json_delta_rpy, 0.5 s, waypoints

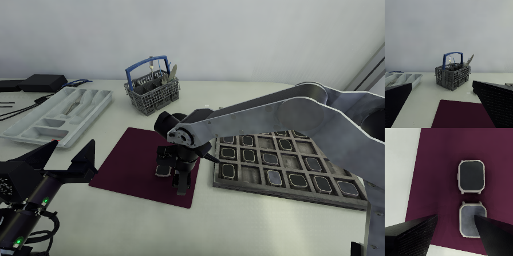R 247 51 29, 2 20 -98, 100 -4 2, 52. L 241 296 202, 100 1 -4, 1 -100 2, 88. Camera 32 8 481, 69 1 -73, 1 -100 -1

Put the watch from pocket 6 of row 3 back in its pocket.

{"right": {"position": {"x": 19.0, "y": -5.7, "z": 20.4}, "rotation": {"roll": -0.2, "pitch": 0.8, "yaw": 0.2}}}
